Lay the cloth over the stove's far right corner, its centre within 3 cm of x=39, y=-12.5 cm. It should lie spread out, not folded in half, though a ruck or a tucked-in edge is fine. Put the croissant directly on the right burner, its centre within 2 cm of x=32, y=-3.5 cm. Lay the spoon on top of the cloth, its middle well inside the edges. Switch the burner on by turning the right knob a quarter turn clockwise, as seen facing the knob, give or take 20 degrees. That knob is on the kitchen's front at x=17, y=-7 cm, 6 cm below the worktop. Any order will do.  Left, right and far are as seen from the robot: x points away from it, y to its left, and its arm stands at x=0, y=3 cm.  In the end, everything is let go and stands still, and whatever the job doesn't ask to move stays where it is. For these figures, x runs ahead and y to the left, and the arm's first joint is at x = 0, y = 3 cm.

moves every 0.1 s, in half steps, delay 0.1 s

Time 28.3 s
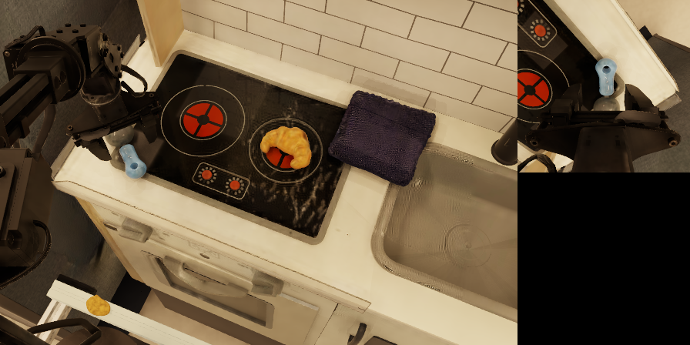C563 R461632326501600501410501456046

R494500502
R494500502
R494500502
R494500502
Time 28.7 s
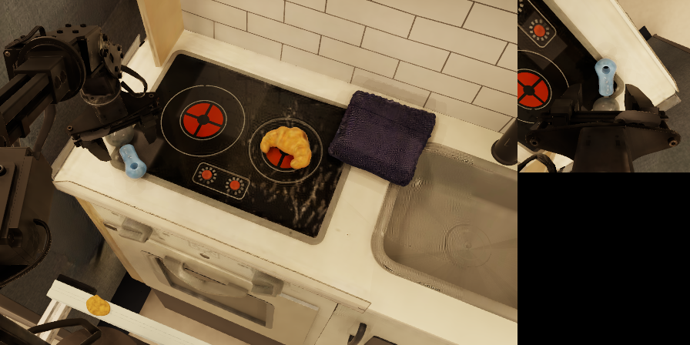C563 R461632326500600501410501456046

hold
hold
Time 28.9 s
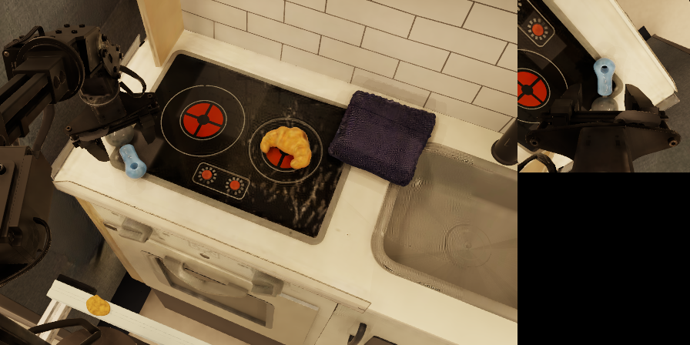C563 R460632326500600500411500455046

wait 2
R500514500
R500524500
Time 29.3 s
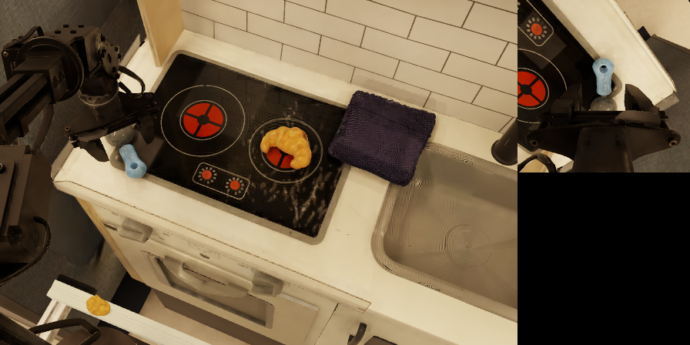C563 R460632326500600501411500455046

R498524502
R500516498
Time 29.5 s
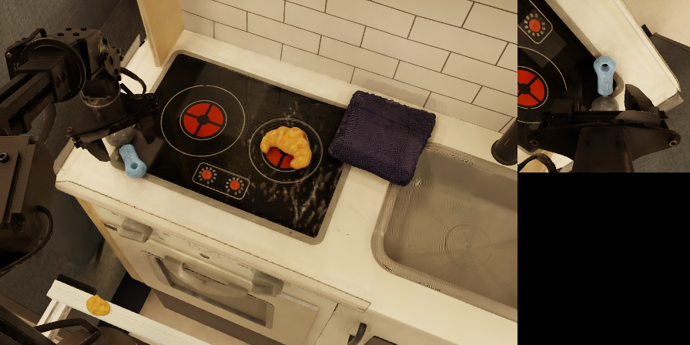C563 R460635327500600501411501455046

R500514498
R500516496
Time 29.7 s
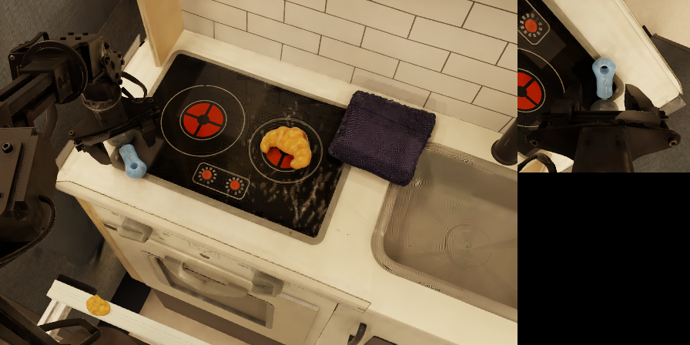C563 R460636327500600501411501455046

R500518496
R500518498
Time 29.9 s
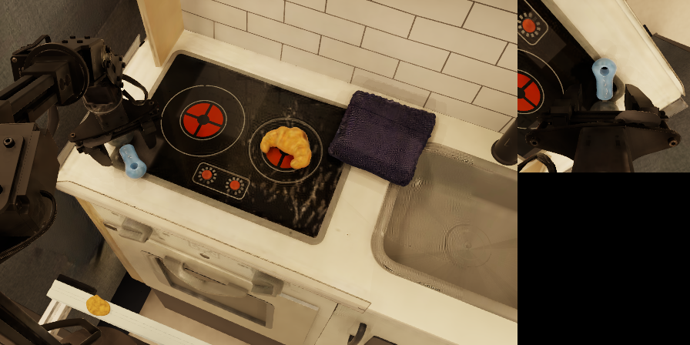C563 R460637327500600501411500455046

R500518498
R500512498
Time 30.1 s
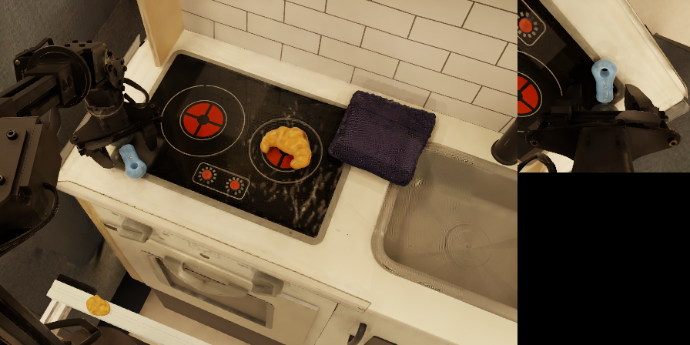C563 R460639327500600501411500455046

R500506496500500500460
R500502498500500500460
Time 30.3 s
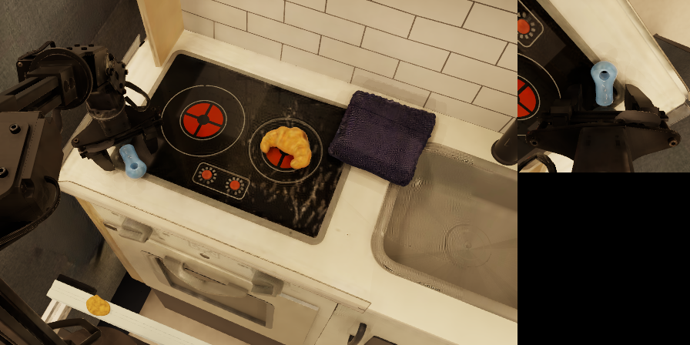C563 R460639327500600501411500455031

R500502498500498500469
R500502498500500500483
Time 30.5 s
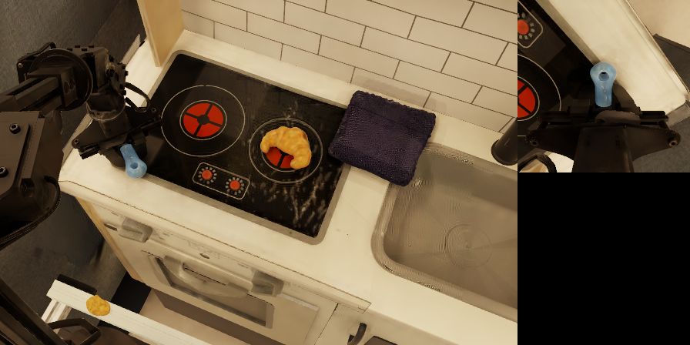C563 R460640327500600501411500455018

R500502500500502500483
R500500500500500500483
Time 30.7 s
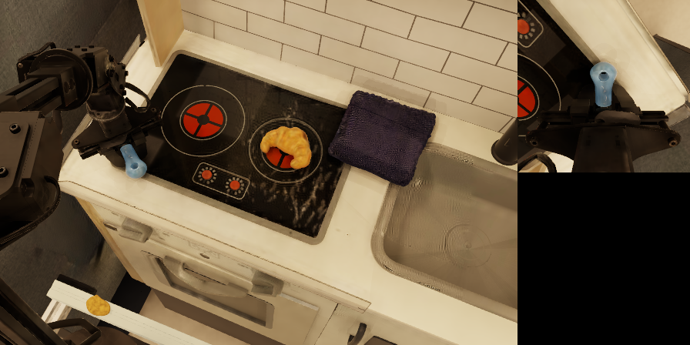C563 R460640327500600501411500455018

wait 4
R499468510506506498490
R501436518512510499490
R525430518510520501490
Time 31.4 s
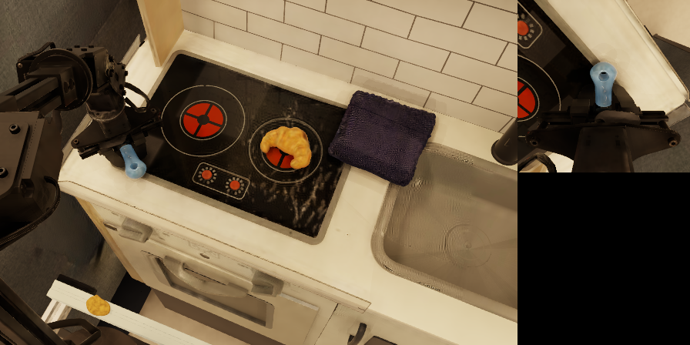C563 R460637326500600500410500457018

R550426522508530501490
R573456514502530500490
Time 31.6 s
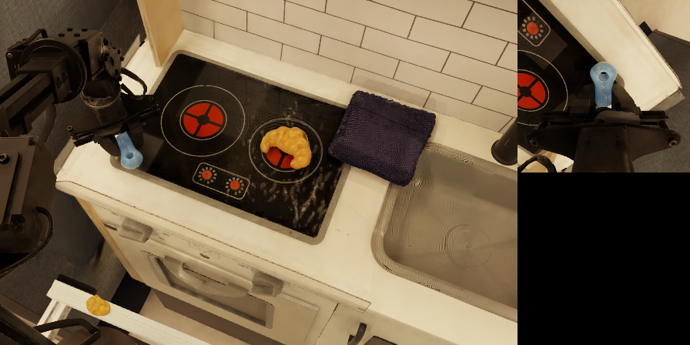C563 R463630328500600502407500464018

R584482509502526498490
R582492503500526500490
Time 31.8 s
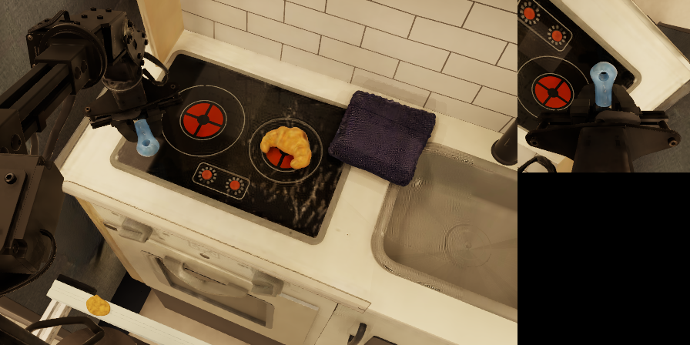C563 R470628329500600503403501474018

R582494503500522500490
R586494501500524500490
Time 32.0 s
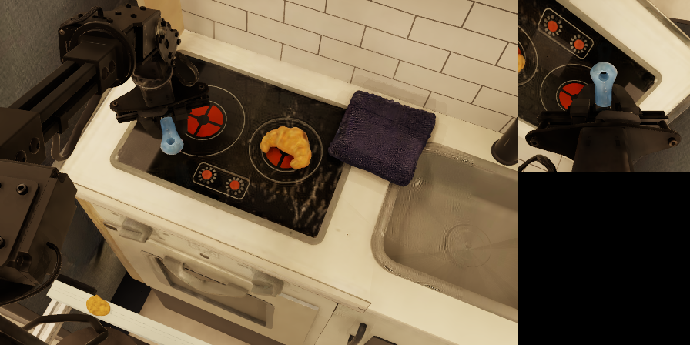C563 R477627329500600505402501481018

R582498499498524500490
R582498499498524500490
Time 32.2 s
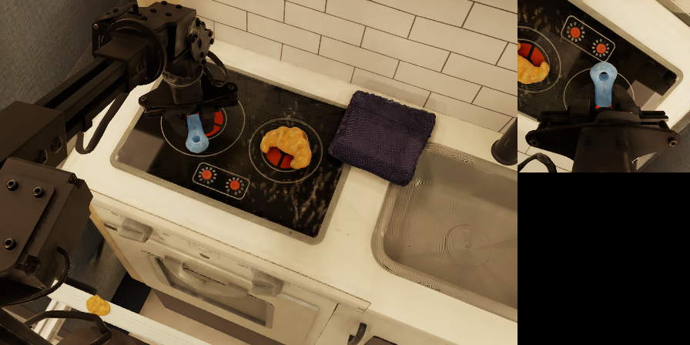C563 R485627329501600504401501489018

R584498501498522500490
R582500499498522500490
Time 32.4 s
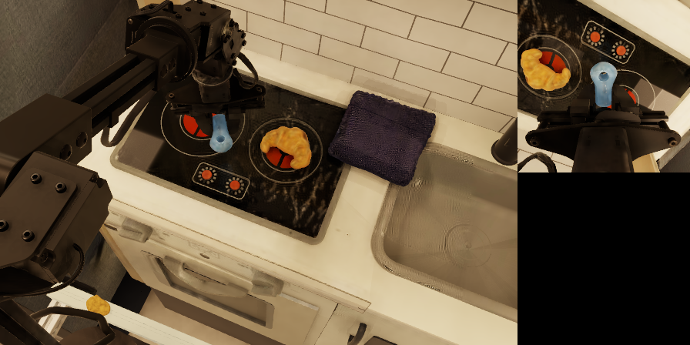C563 R492627330501600504400501495018

R583500497498522500490
R583500495496522500490
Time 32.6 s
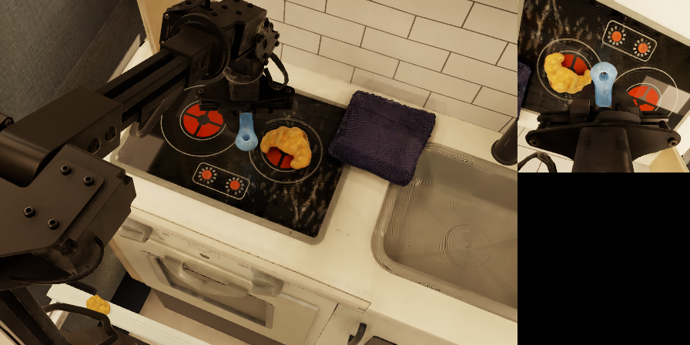C563 R499627330501600504400500503018

R583498497496522500490
R581500496498522500490
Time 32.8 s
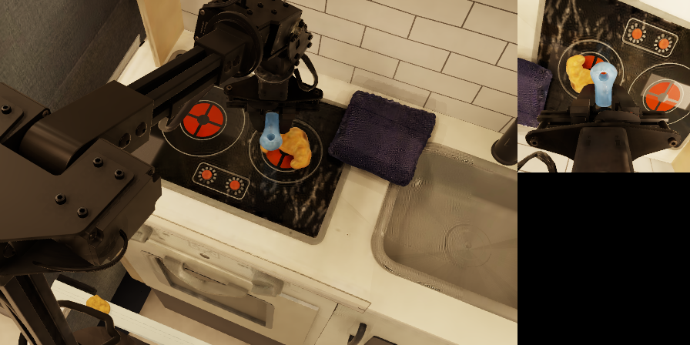C563 R506627330500600503401500510018

R583502495498522500490
R581500494498522502490
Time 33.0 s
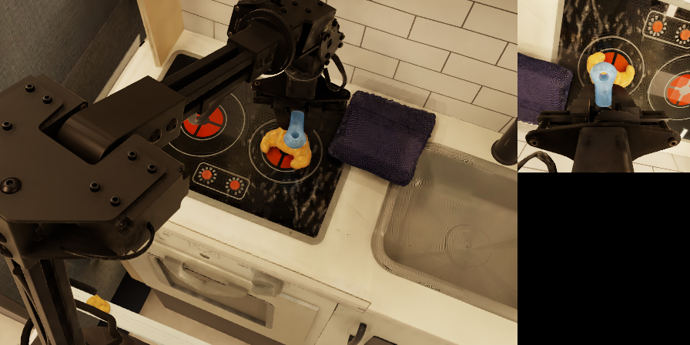C563 R513627330500600503401500517018

R583500493498522502490
R585500493496524500490
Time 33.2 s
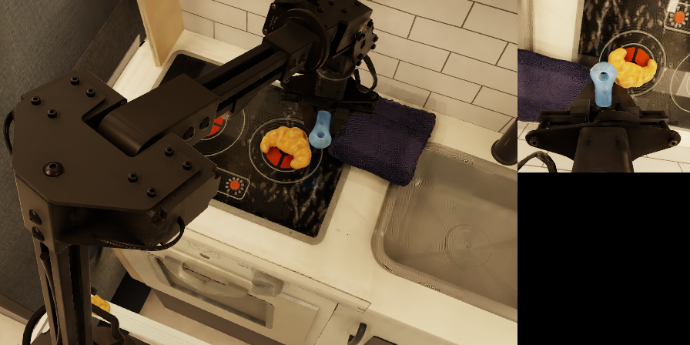C563 R521627330500600503403499523018

R579502492496522500490
R549504494498514500490
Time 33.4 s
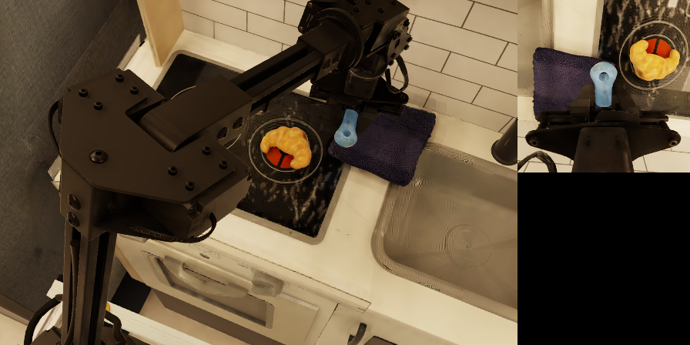C563 R528627331500600502404499529018

R541514493498512500490
R539518495498512500490
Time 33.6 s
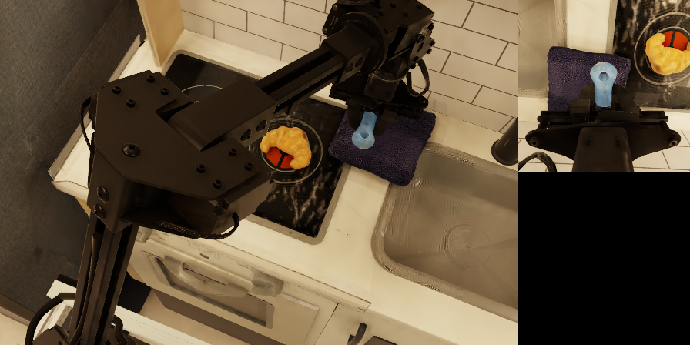C563 R531628331500600503405499532018

R539518495498512500490
R531516492498510500490
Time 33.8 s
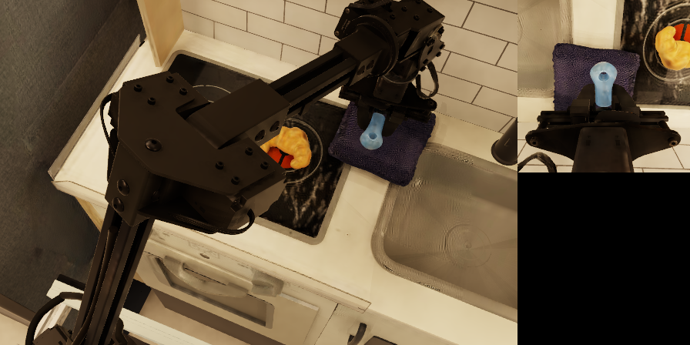C563 R534630331499600502407499536018

R521514494498506500490
R510516495
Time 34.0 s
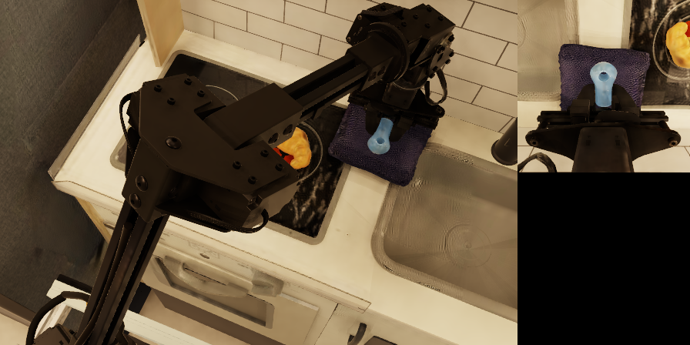C563 R536632330499600502407498537018

R508514497
R508512497
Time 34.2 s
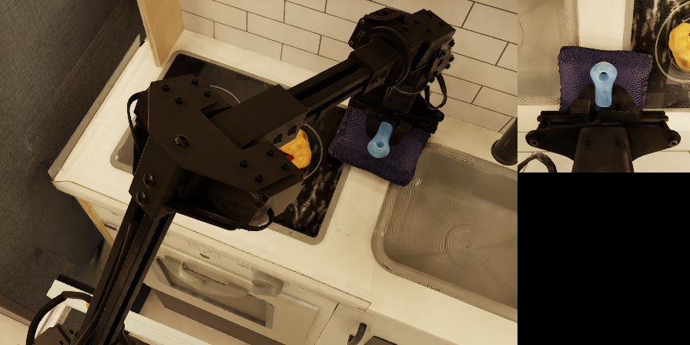C563 R535634330498600501407498537018

R508514497
R508514497
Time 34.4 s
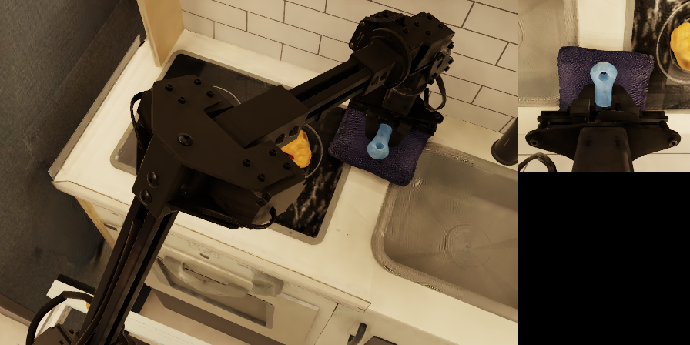C563 R536635330498600501407498537018

R508512495
R506506494500502498514
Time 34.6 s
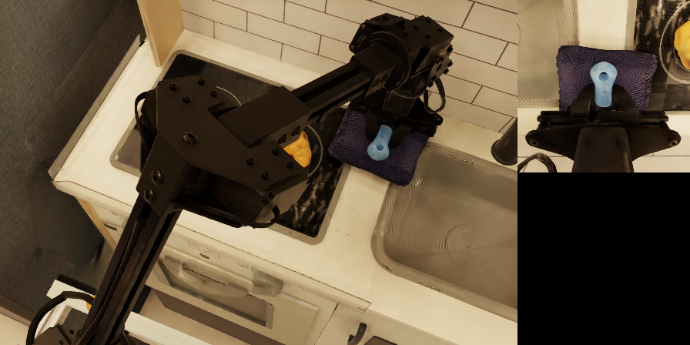C563 R536636331498600501407498537018

R506500494500502498512
R506500496498502498508
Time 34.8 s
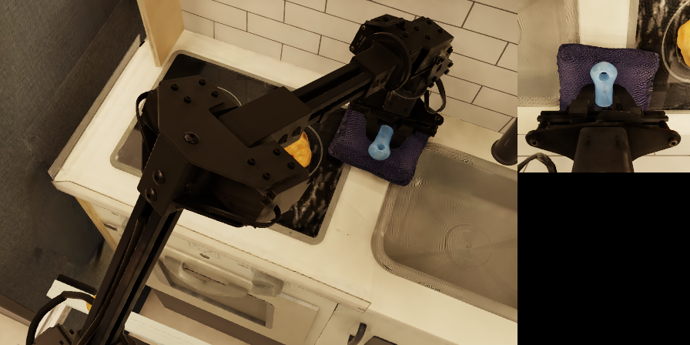C563 R537636331499600502407498538029

R506498494
R506498496
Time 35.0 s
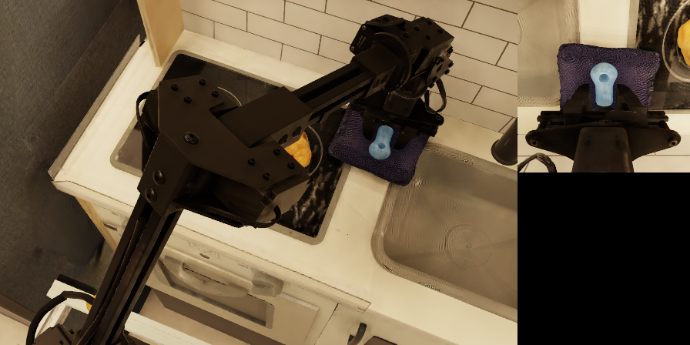C563 R537636331499600502407498538029

R506498496
R504500496
R502500496
hold
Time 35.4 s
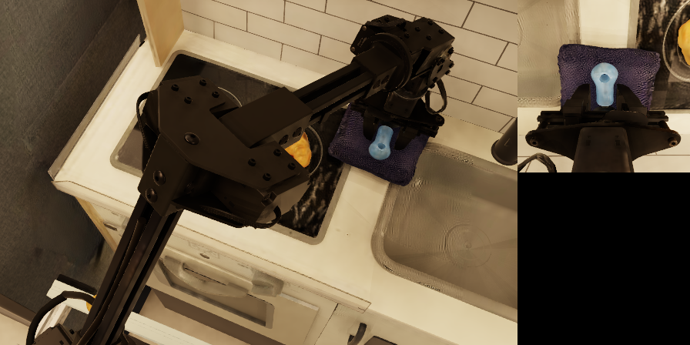C563 R537636331499600502408499539029

hold
hold
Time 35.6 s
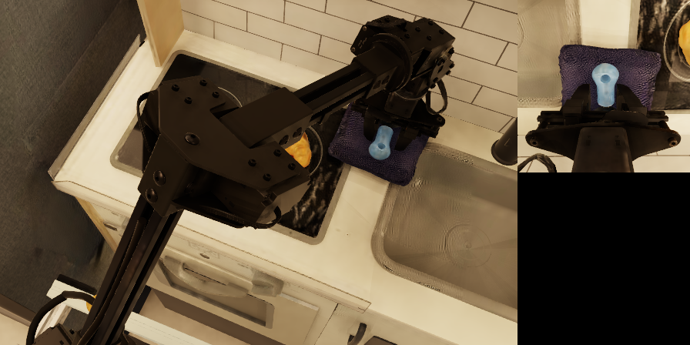C563 R537636330500600502408499539029

hold
R504480500504500496500
R506460504509498493500
R507442507511498489500
R507430507513500485500
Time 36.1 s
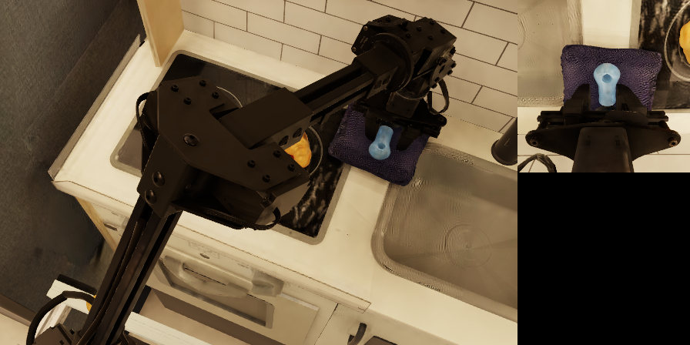C563 R538633331502600504408500539029

R500446476511498485507
R490466445507494485507
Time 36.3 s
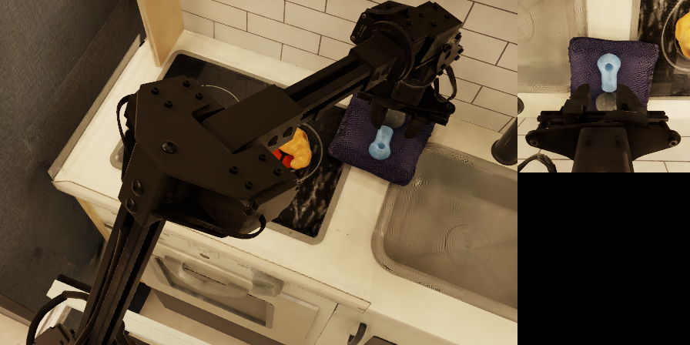C563 R538627330507599508408503539032

R488478429505494486500
R494480449505498490500
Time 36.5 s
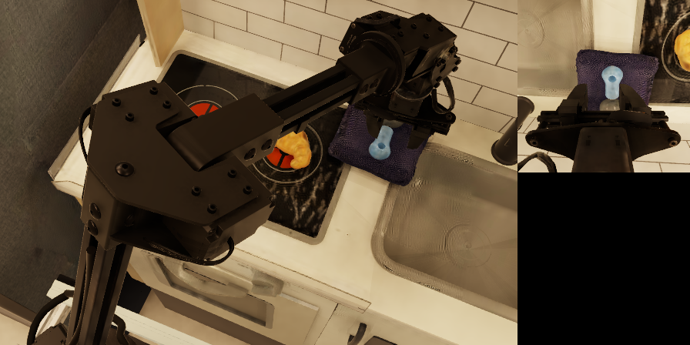C563 R537626323511599509407507537035

R494480451505496488507
R489484441505494484507
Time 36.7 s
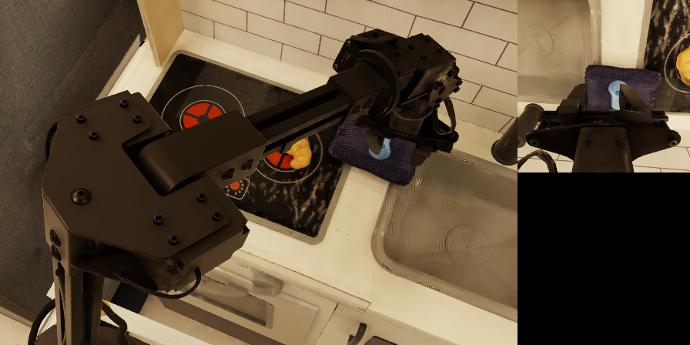C563 R536625319514598511407509536038

R484482428503496484500
R494482451503498488500
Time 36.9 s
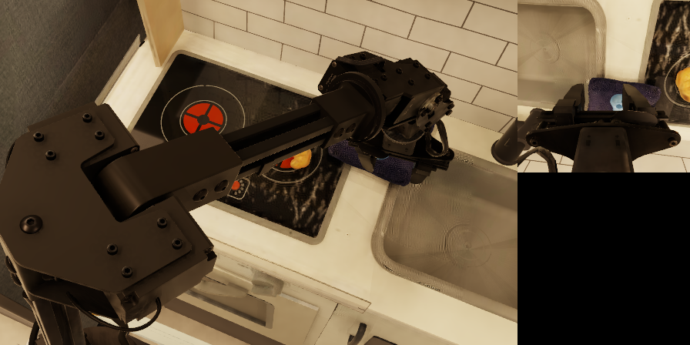C563 R535624311518598512407513535042

R492484453505496486508
R485488439503494482508
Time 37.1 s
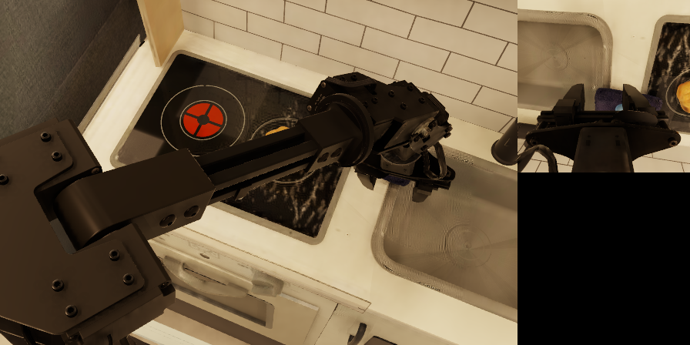C563 R534623307522597513407517533045

R480488426503496482500
R490486453503498486500
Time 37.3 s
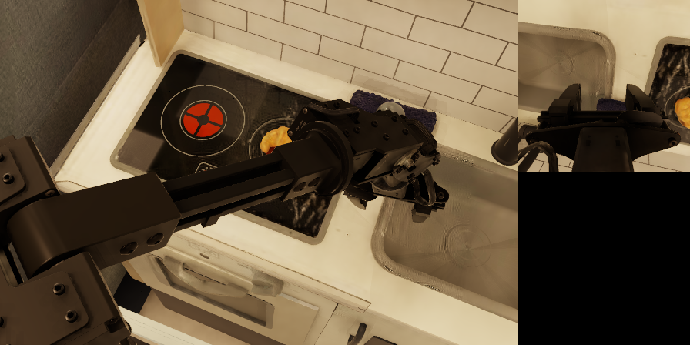C563 R532623300528595514408522531049

R488490453505500486507
R481496440504496480507
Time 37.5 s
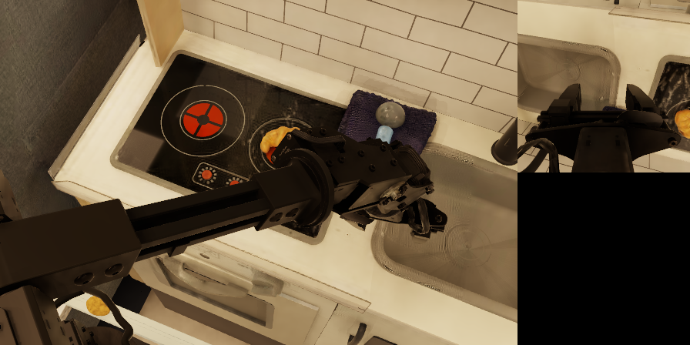C563 R532623296532594515408526530052

R476496428504498478500
R486492453503500484500
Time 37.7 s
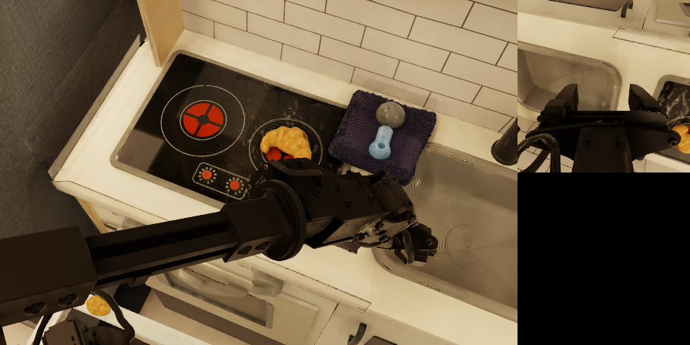C563 R529623288538591515410533527056

R484500455503504482500
R476512448502498474500
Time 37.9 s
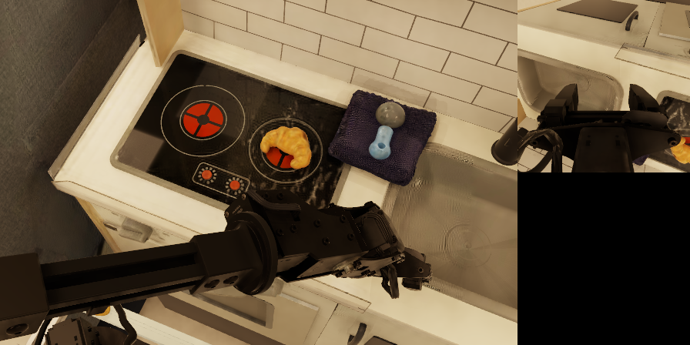C563 R528623284544589516412539527056

R469518441502500476500
R470530453500504472500
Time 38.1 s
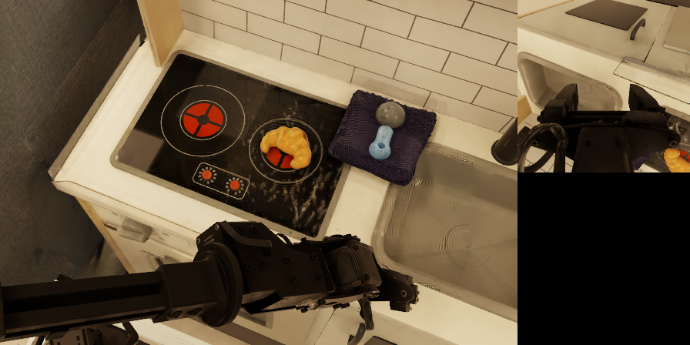C563 R525626279550585517415546525056

R471544464497508468500
R467552483494506473500
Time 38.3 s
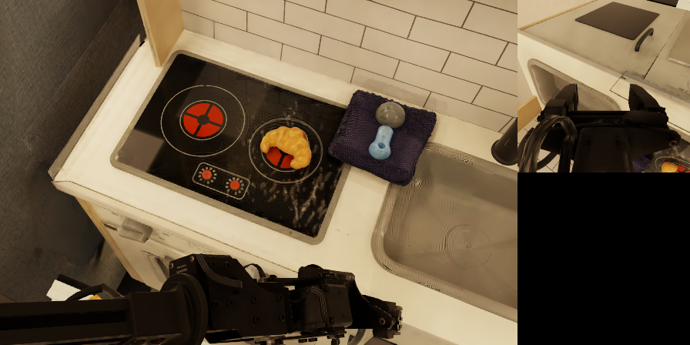C563 R523630275562577515423557527056

R468554497492504479500
R467552509487502483500
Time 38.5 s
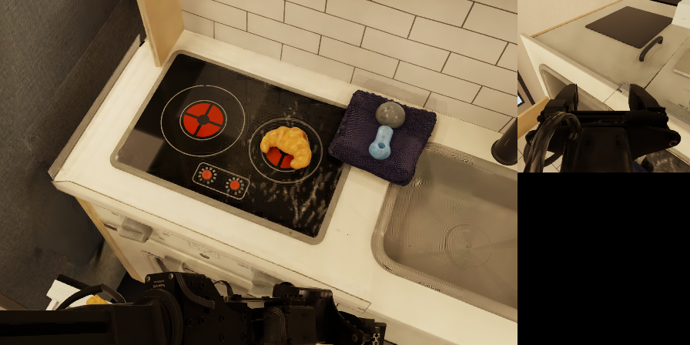C563 R522633274572569511432567529056

R463552517485500489500
R460548523481498488500
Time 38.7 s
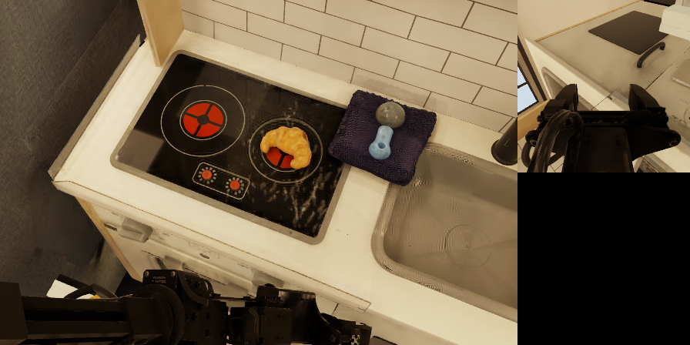C563 R519637274577564506437572528056

R460548525477498486500
R454548528473496484500
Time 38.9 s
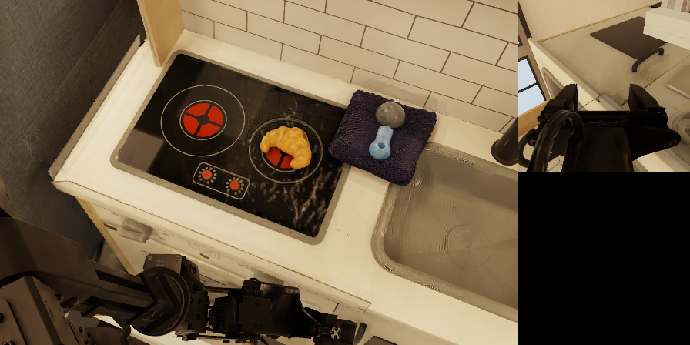C563 R516641276581558499444578527056

R449550530469492484500
R447552532470486478500
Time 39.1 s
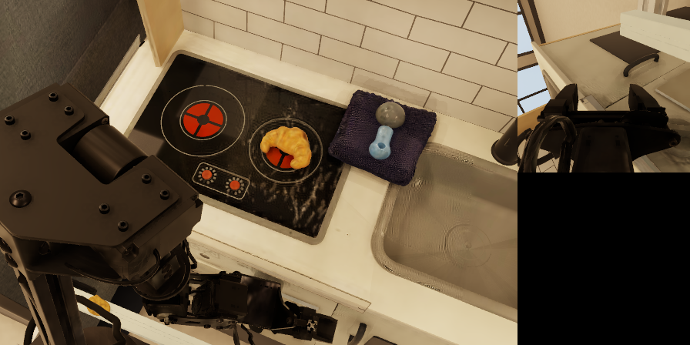C563 R511646276584553491449583521056

R451550534472484472500
R470534530479482484500
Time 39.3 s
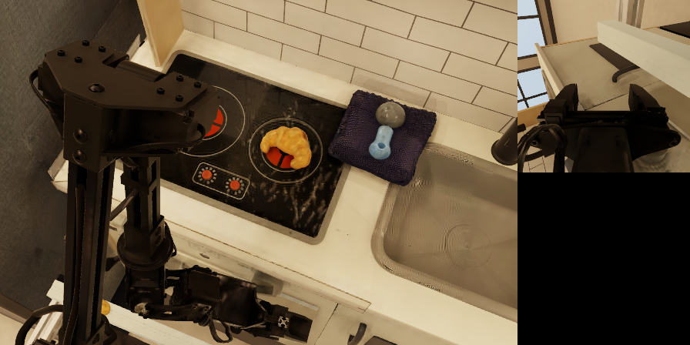C563 R507651278589544487457589513056

R478528528487484485500
R480526521492494479500
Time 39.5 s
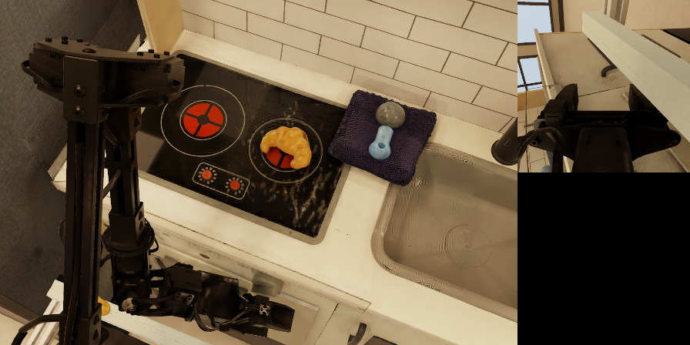C563 R505653280591540489461592508056

R478530524490490479500
R482522521493492483500
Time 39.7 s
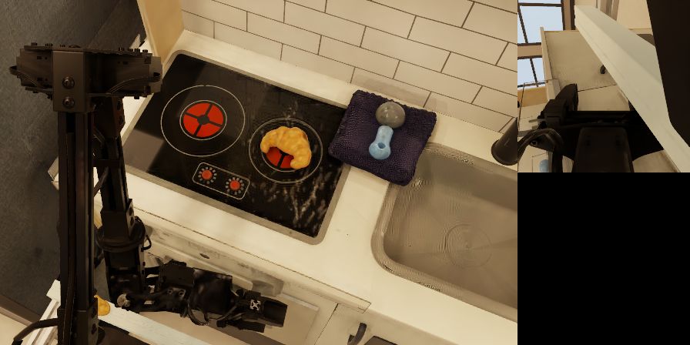C563 R503657282594533490467594504056

R494510522495488486500
R502500520497486486500
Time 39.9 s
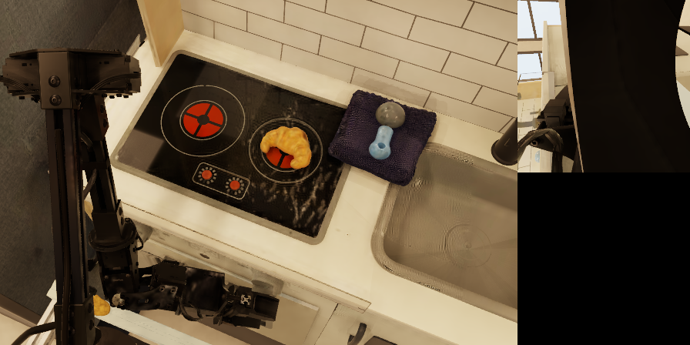C563 R502658284596528493472596501056

R505500518497488490500
R503498512499492492500
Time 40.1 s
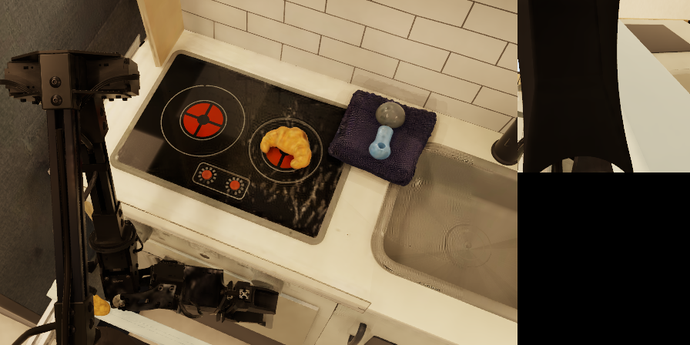C563 R503657285597524496476597500056

R503498512501492492500
R505500516498488494500
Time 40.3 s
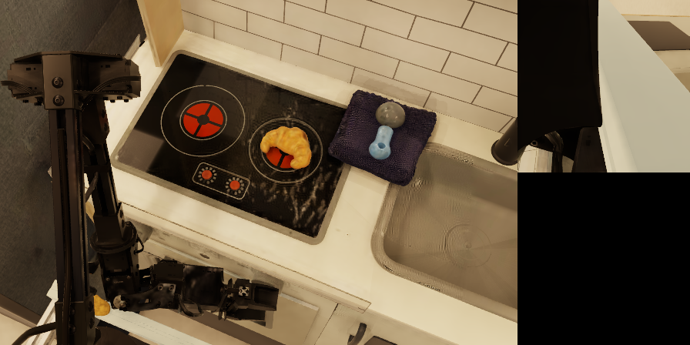C563 R503657286598521498479598499056

R505502518498486494500
R505500510500492496500
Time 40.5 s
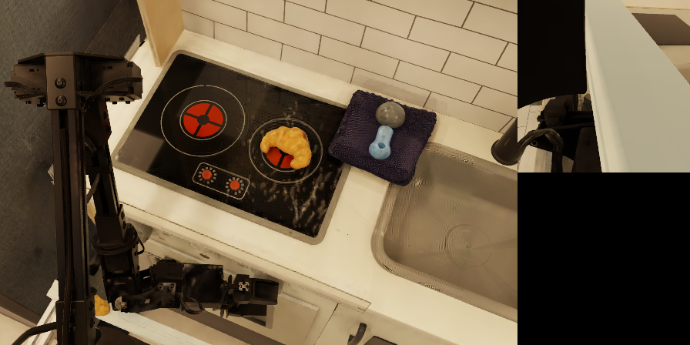C563 R504657288598519503481598497056

R502500504502498498470
R502500502502500498470
